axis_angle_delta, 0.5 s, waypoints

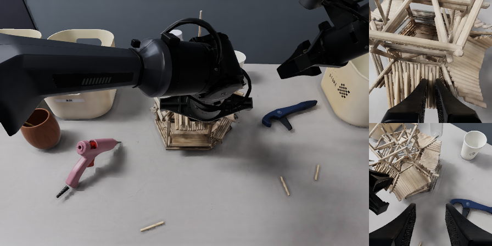R 370 -193 222, 45 46 -77, 64 -77 -9, 40. L 357 -37 117, 55 2 -83, 3 -100 0, 10. Camera -18 -2 463, 71 0 -71, 2 -100 1

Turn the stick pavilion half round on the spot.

right position: 0.0 0.1 0.0; rotation: -0.05 0.94 -0.33 0.5; gripper: 4.0
left position: -2.2 0.5 4.5; rotation: -0.32 0.10 0.94 0.3; gripper: 0.9
